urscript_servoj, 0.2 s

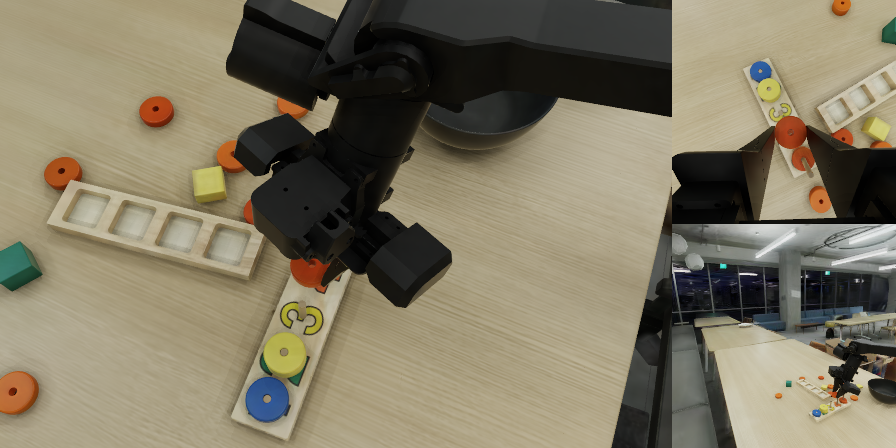R joints -16 133 124 -70 -23 -63, 494 -69 78, 28 32 -90, 76 -65 0, 33. Camera 456 129 549, 4 -44 -89, -100 -9 -1
servoj([-0.2708, 2.3191, 2.1711, -1.2265, -0.3970, -1.0992])
rq_move(158)

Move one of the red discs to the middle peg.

servoj([-0.2564, 2.3236, 2.1757, -1.2283, -0.3977, -1.1024])
rq_move(175)
